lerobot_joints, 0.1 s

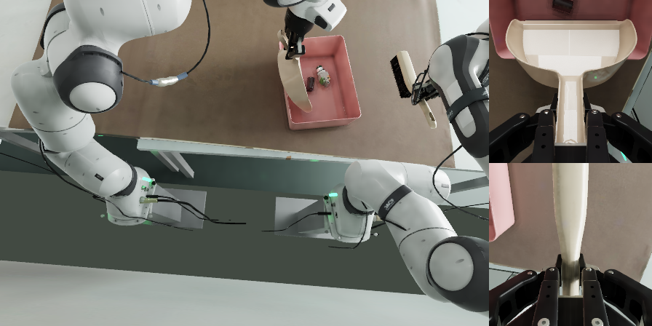R joints -3 -53 -16 -156 -14 104 -19, 266 -521 190, 0 0 -100, 19 -98 0, 21. L joints -36 18 -32 -80 13 94 15, 355 -116 251, 0 7 -100, -98 -18 -2, 29. Camera -163 -24 926, 25 1 -97, 8 -100 1
{"right_j1.pos": -3.4, "right_j2.pos": -53.4, "right_j3.pos": -16.2, "right_j4.pos": -156.4, "right_j5.pos": -13.9, "right_j6.pos": 104.4, "right_j7.pos": -19.3, "right_grip.pos": 24, "left_j1.pos": -35.6, "left_j2.pos": 18.3, "left_j3.pos": -32.3, "left_j4.pos": -80.5, "left_j5.pos": 13.0, "left_j6.pos": 94.0, "left_j7.pos": 15.2, "left_grip.pos": 33}

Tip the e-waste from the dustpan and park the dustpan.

{"right_j1.pos": -3.4, "right_j2.pos": -53.4, "right_j3.pos": -16.2, "right_j4.pos": -156.4, "right_j5.pos": -13.9, "right_j6.pos": 104.4, "right_j7.pos": -19.3, "right_grip.pos": 0, "left_j1.pos": -30.4, "left_j2.pos": 8.9, "left_j3.pos": -32.5, "left_j4.pos": -87.1, "left_j5.pos": 6.2, "left_j6.pos": 97.4, "left_j7.pos": 20.0, "left_grip.pos": 0}
